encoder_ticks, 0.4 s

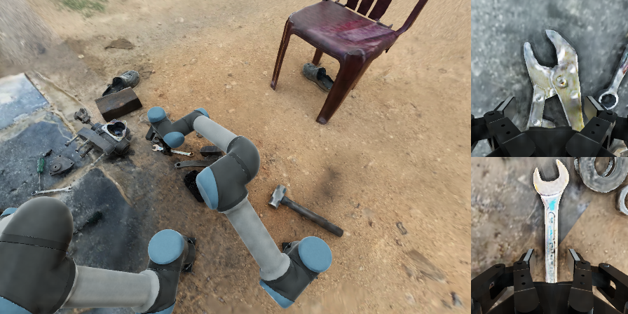R joints -138 -34 57 -112 -90 -39, 514 380 17, 0 -1 -100, 99 -16 0, 43. L joints -93 -66 106 -130 -90 19, -105 840 68, 0 0 -100, 93 -37 0, 85. Camera -122 32 1072, 50 0 -87, 4 -100 2
478,1657,2696,772,1020,1605,43,991,1299,3252,569,1022,2261,85

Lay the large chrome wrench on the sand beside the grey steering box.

479,1654,2695,773,1022,1606,22,991,1303,3253,563,1021,2261,85
